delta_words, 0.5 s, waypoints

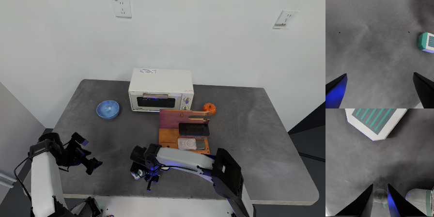R -17 786 238, 0 100 1, 22 -1 98, 15. L -274 677 274, 41 84 35, 80 -14 -59, 77. Camera 812, 2 77 64, 100 -3 0

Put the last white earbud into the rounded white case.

R right 9 up 21 away 11 tipaway 4 cw 21 close 7 L right 0 open 1
